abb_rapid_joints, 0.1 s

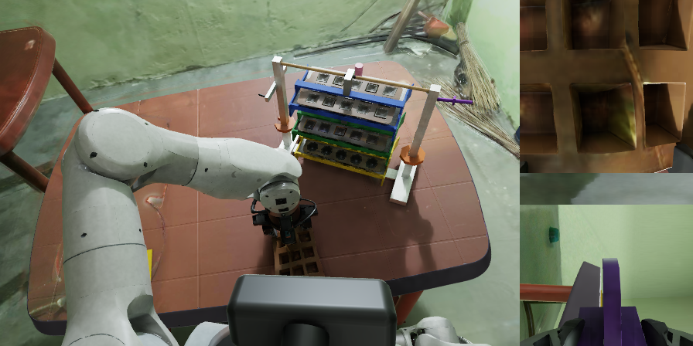R joints 82 41 -143 -92 -104 -34 -56, 106 2 7, -14 99 0, -1 0 100, 32. L joints -16 -72 49 -98 -5 -8 -45, 374 70 18, 0 1 -100, -20 98 1, 57. Camera -4 -11 851, 54 17 -82, 9 -99 -14
T_ROB_R: MoveAbsJ [82.4,41.2,-143.3,-91.9,-103.9,-34.0,-55.8], vmax, fine, tool0;
T_ROB_R: g_MoveTo 31.8;
T_ROB_L: MoveAbsJ [-15.9,-71.8,48.6,-97.6,-4.9,-7.5,-45.2], vmax, fine, tool0;
T_ROB_L: g_MoveTo 56.8;

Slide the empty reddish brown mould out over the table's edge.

T_ROB_R: MoveAbsJ [85.3,41.9,-143.3,-90.1,-104.4,-36.4,-57.3], vmax, fine, tool0;
T_ROB_R: g_MoveTo 0.0;
T_ROB_L: g_MoveTo 56.2;
